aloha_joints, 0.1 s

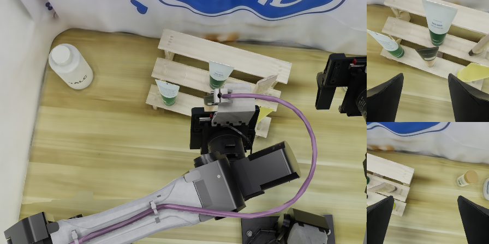R joints -17 58 74 -50 -14 -10, 277 -275 298, 83 0 -56, 1 -100 1, 87. L joints -71 93 80 -52 -57 -56, 234 -60 203, 87 5 -50, 2 -100 -6, 61. Camera 80 6 905, 20 -1 -98, -3 -100 0
[-1.235, 1.622, 1.399, -0.904, -0.988, -0.984, 0.70, -0.290, 1.020, 1.289, -0.881, -0.243, -0.173, 1.00]

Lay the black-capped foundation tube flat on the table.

[-1.207, 1.673, 1.482, -0.961, -1.018, -1.066, 0.71, -0.290, 1.020, 1.289, -0.881, -0.243, -0.173, 1.00]
